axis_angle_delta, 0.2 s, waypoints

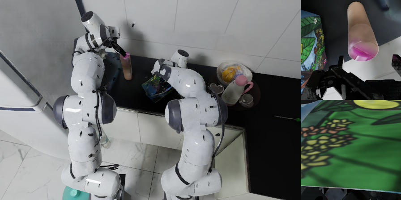R 613 -107 63, -2 29 -96, 88 -44 -15, 73. L 747 167 273, 29 -29 -91, 71 71 0, 82. Camera -121 -50 1087, 53 2 -85, 2 -100 -1

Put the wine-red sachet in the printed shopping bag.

right position: -0.1 0.2 -0.2; rotation: 0.07 -1.00 -0.02 0.8; gripper: 3.3
left position: 0.0 0.0 0.0; rotation: 0.81 0.42 -0.41 0.1; gripper: 8.2
